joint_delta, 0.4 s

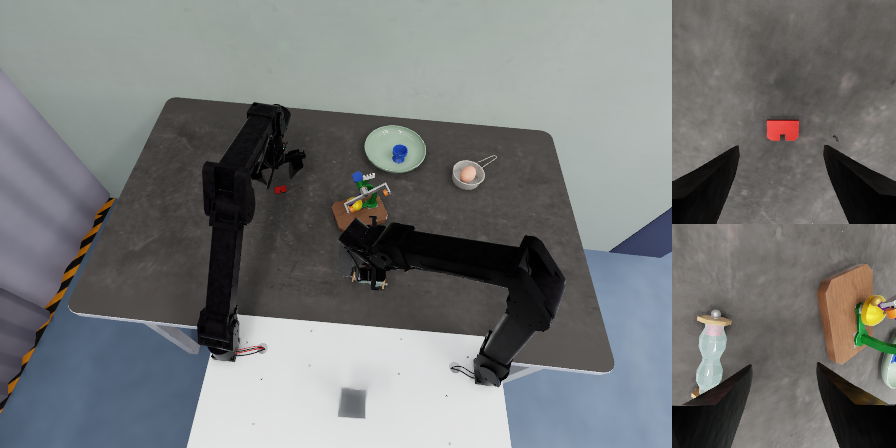R joints 62 97 67 -40 26 -39, 248 -21 78, 48 5 -88, 87 6 48, 56. L joints -5 134 125 -76 -1 -29, 471 255 59, 3 2 -100, 39 -92 -1, 70. Camera -181 40 911, 52 3 -86, 9 -100 1

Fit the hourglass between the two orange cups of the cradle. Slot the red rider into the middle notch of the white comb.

R480532565372382582501 L500500500500500500501
